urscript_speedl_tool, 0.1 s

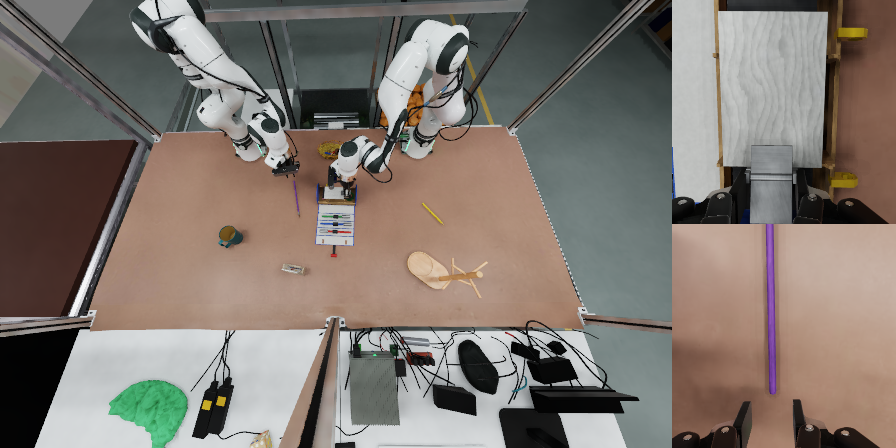R -279 951 633, 0 100 0, -98 0 -20, 35. L 35 979 533, -1 100 0, 5 0 100, 38. Camera 1039, -2 94 33, 100 2 0

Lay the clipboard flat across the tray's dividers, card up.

speedl(in_tool([0.000, 0.000, 0.000, 0.00, 0.00, 0.00]), a=5) # right
rq_move(155) # right
speedl(in_tool([0.000, 0.000, 0.000, 0.00, 0.00, 0.00]), a=5) # left
rq_move(255) # left
